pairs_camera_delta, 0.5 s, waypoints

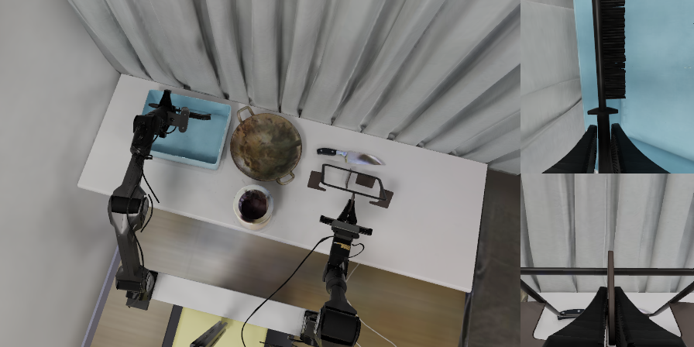R 282 95 1283, 27 -92 28, 96 26 -8, 4. L -304 -221 1432, 14 -35 93, -19 91 37, 11. Camera 1484, 0 -27 -96

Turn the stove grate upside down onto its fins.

R: position x=-13 y=+59 z=+33 rotation rx=-11.3 ry=-3.1 rz=+0.9 grip=-4 | L: position x=+0 y=+0 z=+0 rotation rx=+0.0 ry=-0.1 rz=+0.1 grip=-5
